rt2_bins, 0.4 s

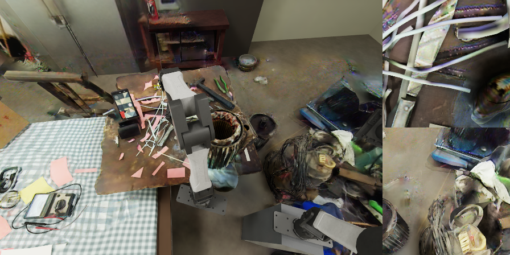R 310 -308 211, 70 -27 -66, -36 -93 1, 47. L 265 373 91, 6 -3 -100, 19 -98 4, 35. Camera -122 191 728, 51 15 -84, 27 -96 -1

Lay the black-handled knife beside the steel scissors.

0 128 128 128 128 128 128 95 110 147 131 130 135 103 132
